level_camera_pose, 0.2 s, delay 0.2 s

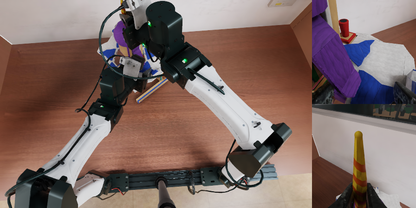R -88 368 389, -63 16 76, 77 1 64, 11. L -53 553 338, 45 32 84, 88 -1 -47, 58. Camera 786, 0 95 32, 100 0 0
R478592347437516576577501564011 L487638334545532584588499453058

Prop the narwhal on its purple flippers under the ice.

R475600350438522576578501563000 L488637334546531583587500451058
